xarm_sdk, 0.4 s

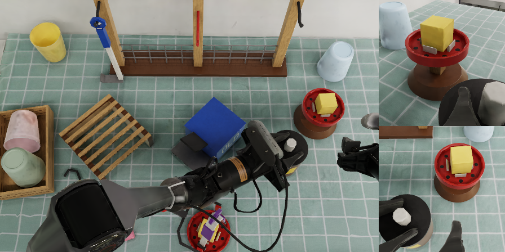R 262 -302 207, 68 -2 -74, -1 -100 2, 66. L 300 -192 94, 47 -84 -27, -87 -49 1, 44. Camera -4 -1 862, 41 2 -91, 2 -100 -2
right.set_servo_cartesian([262.2, -301.7, 207.0, 178.7, -42.6, 0.3])
right.set_gripper_position(555)
left.set_servo_cartesian([299.7, -192.0, 94.3, 178.8, -74.2, -59.5])
left.set_gripper_position(369)

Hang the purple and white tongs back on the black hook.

right.set_servo_cartesian([207.5, -234.0, 196.0, 177.1, -40.0, 16.2])
left.set_servo_cartesian([296.2, -177.5, 141.6, 178.8, -74.5, -66.8])
